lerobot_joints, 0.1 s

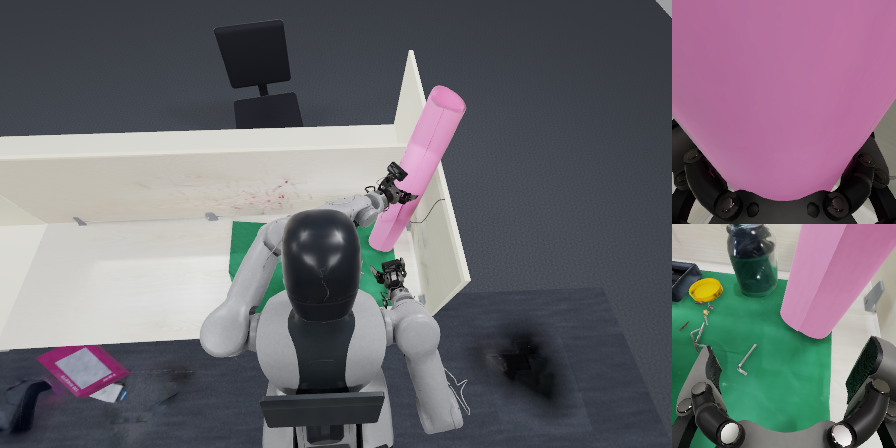R joints -132 -73 97 -126 -76 -7 -1, 325 -253 140, 95 20 -24, 21 -98 0, 120. L joints 162 112 -150 -50 -34 10 8, 541 -335 369, 58 -78 -23, -80 -60 3, 111. Camera -178 -27 1397, 48 -2 -88, -5 -100 0
{"right_j1.pos": -132.1, "right_j2.pos": -72.6, "right_j3.pos": 97.2, "right_j4.pos": -125.8, "right_j5.pos": -75.8, "right_j6.pos": -6.8, "right_j7.pos": -1.3, "right_grip.pos": 99, "left_j1.pos": 162.2, "left_j2.pos": 111.8, "left_j3.pos": -150.0, "left_j4.pos": -49.8, "left_j5.pos": -34.2, "left_j6.pos": 9.7, "left_j7.pos": 8.3, "left_grip.pos": 92}

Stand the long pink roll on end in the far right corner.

{"right_j1.pos": -132.1, "right_j2.pos": -72.6, "right_j3.pos": 97.2, "right_j4.pos": -125.8, "right_j5.pos": -75.8, "right_j6.pos": -6.8, "right_j7.pos": -1.3, "right_grip.pos": 100, "left_j1.pos": 162.7, "left_j2.pos": 112.3, "left_j3.pos": -149.6, "left_j4.pos": -48.8, "left_j5.pos": -34.0, "left_j6.pos": 9.4, "left_j7.pos": 8.0, "left_grip.pos": 58}
